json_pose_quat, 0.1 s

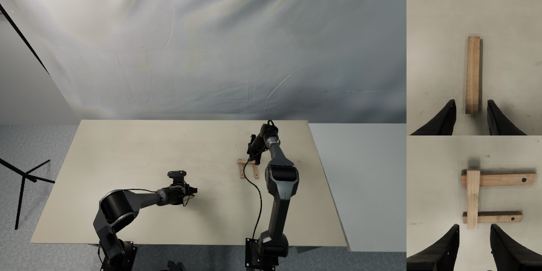R 425 -283 78, -1 20 -98, -100 2 2, 38. L 272 68 39, 45 2 -89, 1 -100 -2, 36. Camera -99 -50 1043, 56 1 -83, 0 -100 -1
{"right": {"position": [0.425, -0.283, 0.078], "rotation": [0.067, -0.696, 0.710, 0.077], "gripper": 0.038}, "left": {"position": [0.272, 0.068, 0.039], "rotation": [0.010, -0.972, -0.004, -0.234], "gripper": 0.036}}

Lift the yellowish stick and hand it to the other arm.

{"left": {"position": [0.271, 0.068, 0.018], "rotation": [0.012, -0.972, 0.003, -0.235], "gripper": 0.035}}
